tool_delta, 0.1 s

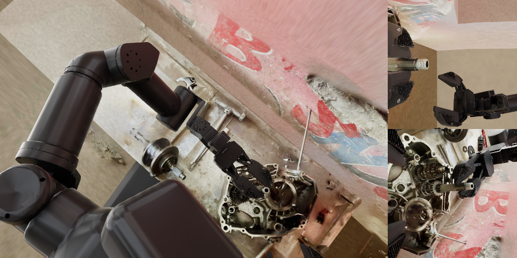R 242 790 -190, -17 57 80, 98 0 20, 81. L 193 800 -44, 72 1 -70, -70 0 -72, 20. Camera 1007, 0 99 16, 100 0 0

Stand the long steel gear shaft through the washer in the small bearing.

R500500500500500500499 L494500502500498500480
